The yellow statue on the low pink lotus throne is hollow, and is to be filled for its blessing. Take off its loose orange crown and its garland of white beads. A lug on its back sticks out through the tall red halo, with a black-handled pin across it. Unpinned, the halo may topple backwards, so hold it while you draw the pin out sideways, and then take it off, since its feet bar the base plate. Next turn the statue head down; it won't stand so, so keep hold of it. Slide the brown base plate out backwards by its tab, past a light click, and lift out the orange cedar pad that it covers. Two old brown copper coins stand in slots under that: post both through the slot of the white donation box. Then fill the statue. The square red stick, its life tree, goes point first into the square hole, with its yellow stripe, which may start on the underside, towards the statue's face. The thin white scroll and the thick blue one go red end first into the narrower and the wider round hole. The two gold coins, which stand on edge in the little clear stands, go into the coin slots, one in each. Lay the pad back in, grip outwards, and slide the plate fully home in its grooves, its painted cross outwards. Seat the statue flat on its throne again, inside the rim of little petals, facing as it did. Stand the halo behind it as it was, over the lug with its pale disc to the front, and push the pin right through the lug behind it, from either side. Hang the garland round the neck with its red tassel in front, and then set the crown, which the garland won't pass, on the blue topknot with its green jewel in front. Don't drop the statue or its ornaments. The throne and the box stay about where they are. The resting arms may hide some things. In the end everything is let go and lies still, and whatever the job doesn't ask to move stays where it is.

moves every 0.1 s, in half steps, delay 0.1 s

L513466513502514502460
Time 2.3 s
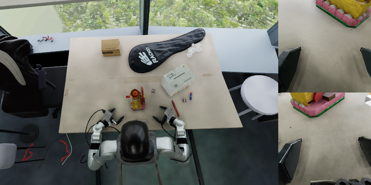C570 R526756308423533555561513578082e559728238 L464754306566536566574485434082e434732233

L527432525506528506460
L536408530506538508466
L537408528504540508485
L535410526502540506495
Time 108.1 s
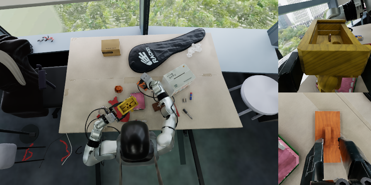C570 R506753356455581536563501577021e540706299 L478712306582487556557534425062e429729237

R505464486
R498484492
R496494498
R496494500
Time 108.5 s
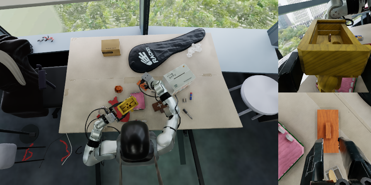C570 R507749354454582536563501577021e544704298 L478712306582487556557534425062e429729237

R498494500
hold
hold
hold
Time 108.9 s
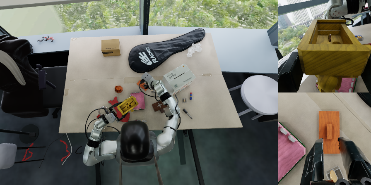C570 R507748354453581536563503577021e544704298 L478712306582487556557534425062e429729238

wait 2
R484476495502490498492 L502506508498504508490
R468450490504480494492 L503514514493508516490
R463440488504474492495 L503520518491508518490
R469442478505472490500 L501522520487508519490
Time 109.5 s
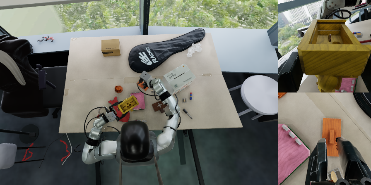C570 R502740353451580533556500583015e543700299 L479714308584494553552537423062e427728241

R479440473505472488500 L499520522487508521490
R485448475505476490500 L497518518487506519490
R490448469505474490500 L493514520485504517490
R498446462507470488500 L489512523485506521490
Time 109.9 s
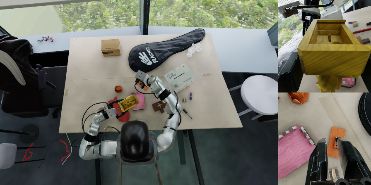C570 R499730349449582527542496591015e544693300 L479717311586508550544537418062e423724247

R500452466507474490500 L489508521487504517490
R500458460507472490500 L491508514491500510490
R507454454509472488500 L496504506
R508460462509476490500 L496498504
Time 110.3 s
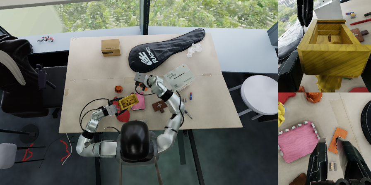C570 R500720342450583523526488596015e548687298 L478718313586517547539535415062e421722250

R505464454509474488500 L496496504
R509462448511470487500 L496496504
R508470462511478489500 L496496504
R504478460511476489500 L496496504
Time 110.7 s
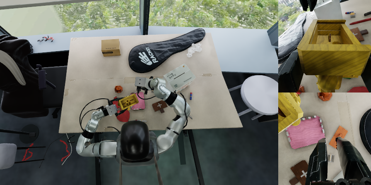C570 R501712333452585520507481598015e553681294 L478718313586518547539536415062e421721250

R503478452511472487500 L498496502
R499476444515468483500 L498498502
R489486445517466481500
R475500453517468479500
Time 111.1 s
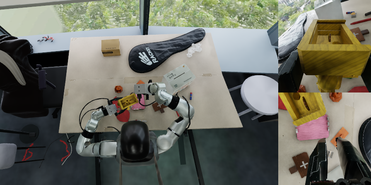C570 R500708323457588519485472595015e554678292 L477718313586518548539536415062e421721250

R468508462515472479500
R475510479511482485500
R478514491509490490500
R478514499506494492500
